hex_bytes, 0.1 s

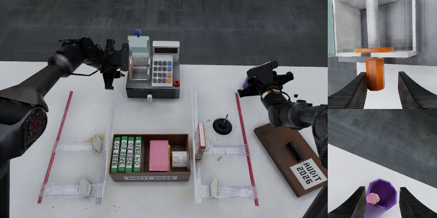R 312 585 505, 3 45 89, 91 -37 16, 36. L -149 601 548, 31 83 46, -3 49 -87, 34. Camera 692, 0 84 54, 100 0 0

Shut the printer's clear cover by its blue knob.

80080080D800800800A4280E7FC75780A8087EBA7E
